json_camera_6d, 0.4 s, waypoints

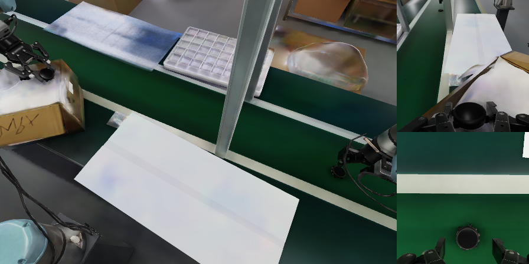R 513 123 723, -1 50 87, -90 -38 20, 67. L -542 -207 767, 66 63 42, -45 77 -45, 52. Camera 759, 1 -50 -87
{"right": {"position": [0.513, 0.123, 0.723], "rotation": [-0.427, 0.782, -0.455, -0.904, -0.376, 0.201], "gripper": 0.067}, "left": {"position": [-0.542, -0.207, 0.767], "rotation": [0.607, -0.111, -0.787, -0.447, 0.771, -0.454], "gripper": 0.052}}

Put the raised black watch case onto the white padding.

{"right": {"position": [0.512, 0.126, 0.726], "rotation": [-0.426, 0.779, -0.459, -0.904, -0.376, 0.202], "gripper": 0.068}, "left": {"position": [-0.542, -0.207, 0.767], "rotation": [0.607, -0.111, -0.787, -0.447, 0.771, -0.453], "gripper": 0.012}}
